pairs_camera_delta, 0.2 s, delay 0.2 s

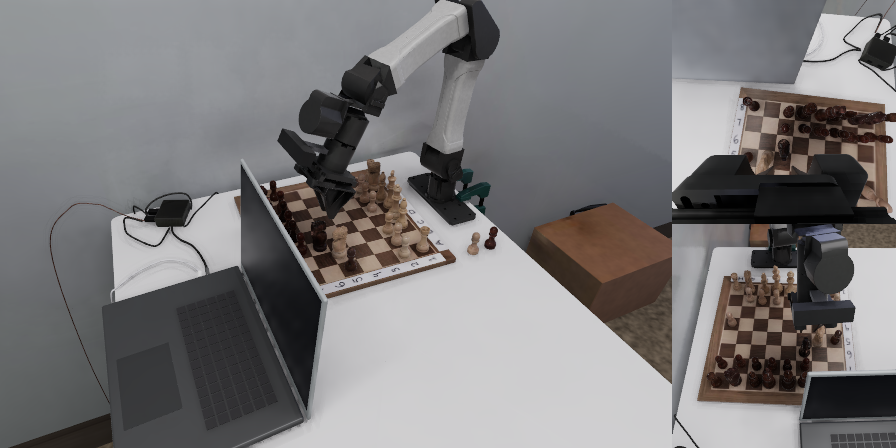R -12 -28 903, -41 82 39, -47 -56 69, 26. Camera 644, 0 -78 -62

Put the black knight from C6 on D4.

position x=-6 y=-4 z=-5 rotation rx=-0.5 ry=+0.9 rz=+1.3 grip=-1
